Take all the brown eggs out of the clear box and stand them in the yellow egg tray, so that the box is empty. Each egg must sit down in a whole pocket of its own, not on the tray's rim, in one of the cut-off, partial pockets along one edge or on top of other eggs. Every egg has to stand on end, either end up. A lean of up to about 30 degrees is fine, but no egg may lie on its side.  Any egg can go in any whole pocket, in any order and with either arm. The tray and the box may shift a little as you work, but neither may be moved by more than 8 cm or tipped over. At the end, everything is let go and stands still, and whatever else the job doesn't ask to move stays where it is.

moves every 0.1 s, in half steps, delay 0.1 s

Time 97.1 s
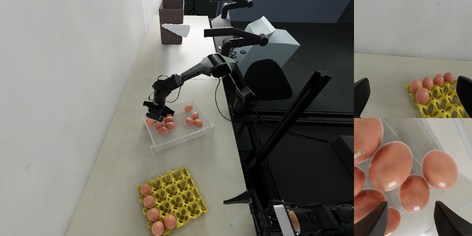C548 R474671405484597518406480529049 L533627270401512496496495600099

R490544502492500506500
R494534500
R496528500498498500500
R498518498500500500485
R498512498500500500485
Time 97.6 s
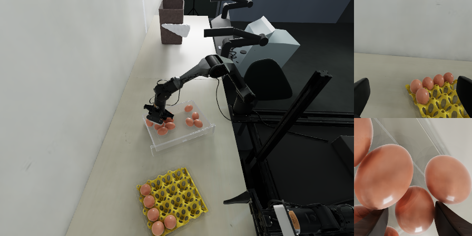C548 R473677405484597515407480529042 L533627270401512496496495600099

R496504498500500502493
R496502496498500502493
R498486494498500506493
R498468492498500512490
R500446488498504524490
R498426484496510534490
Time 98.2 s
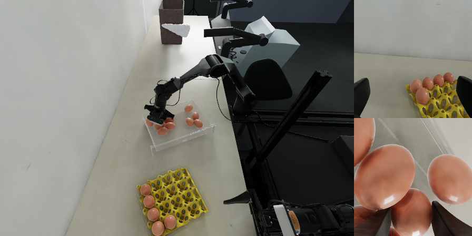C548 R474675405481597515407478530042 L533627270401512496496495600099

R494420482494512542490
R492422480492512546490
R492426480488510546490
R490430476484510544490
R492448482488506532490
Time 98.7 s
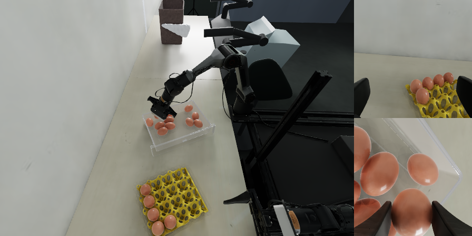C548 R473661402456589512421455541042 L533627270401512496496495600099

R492466488492502518490
R496482492498500510490
R498486492498498506490
R498486492498498506490
R496486494498498506490
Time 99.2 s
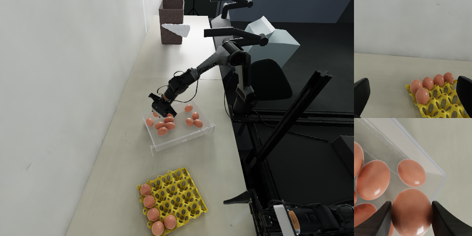C548 R473659401452587511423452543042 L533627270401512496496495600099

R498488494
R498492496
hold
hold
hold
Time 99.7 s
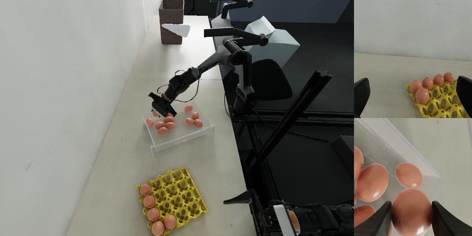C548 R473658400450586510424451542042 L533627270401512496496495600099

hold
R504498470498494504490
R508496440496488508490
R508496438494488508490
R509494432492488510490
R511494428490488510490
R511494418488488512490
